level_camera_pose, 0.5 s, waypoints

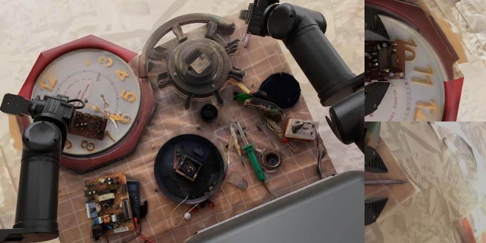R 229 930 510, 10 89 45, 98 0 -22, 44. L -373 961 192, -24 97 5, 21 0 98, 73. Camera 992, 0 98 19, 100 0 0
R557733378510589545598500478044 L407740298476597505521500598073

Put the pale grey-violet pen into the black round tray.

R555742376510589545598500479000 L407734298476597505522500598088
